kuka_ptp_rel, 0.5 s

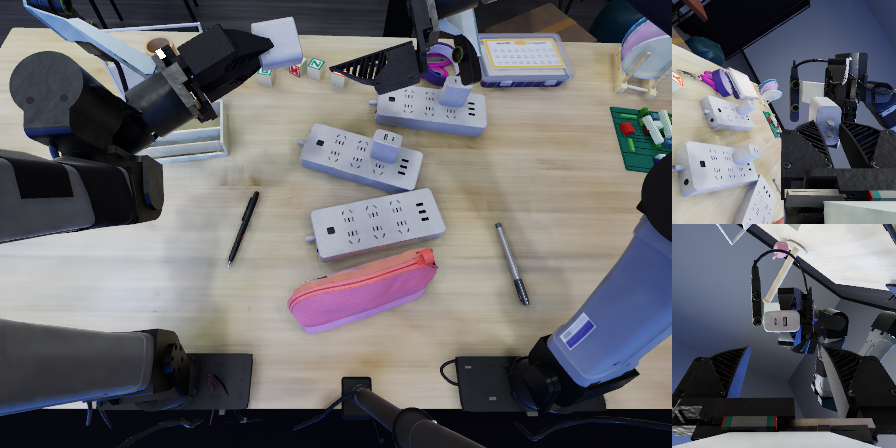R joints 16 113 107 -57 -67 86, 373 41 268, -9 94 -34, -82 -26 -51, 88. L joints 7 88 28 77 60 -75, 364 128 249, 59 -80 14, -47 -20 86, 28. Camera 16 41 522, 40 -2 -91, 1 -100 3

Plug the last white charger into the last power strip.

R: PTP_REL {A1 2.50, A2 2.88, A3 3.01, A4 2.25, A5 1.04, A6 1.55}
R: GRIP(88.4)
L: PTP_REL {A1 -0.04, A2 -0.02, A3 -0.06, A4 0.00, A5 -0.02, A6 0.01}
L: GRIP(12.4)
